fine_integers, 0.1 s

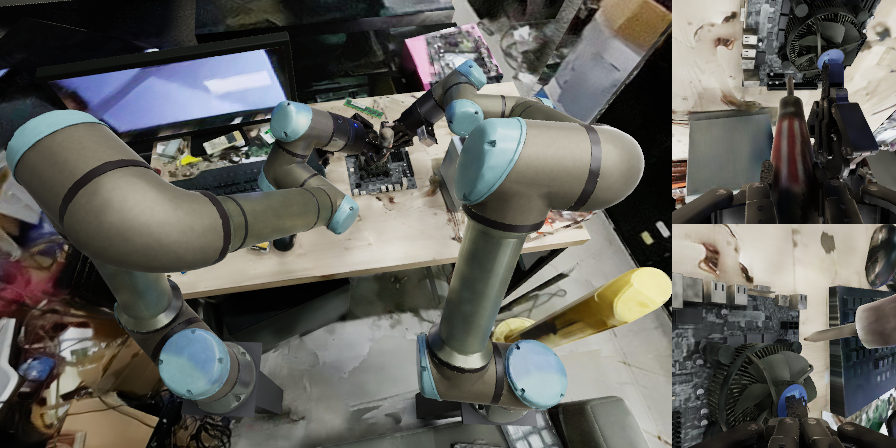R 602 -51 83, -13 66 -74, -14 73 67, 0. L 519 -51 204, 38 -66 -65, 92 36 17, 29. Camera -109 43 967, 47 2 -88, 3 -100 0
60216,-5060,8282,2699,-28566,-10972,0,51948,-5143,20381,13765,18593,-4266,2870

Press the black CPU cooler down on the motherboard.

60080,-5068,8062,2679,-28528,-10931,13,54578,509,20506,13576,19216,-5557,37
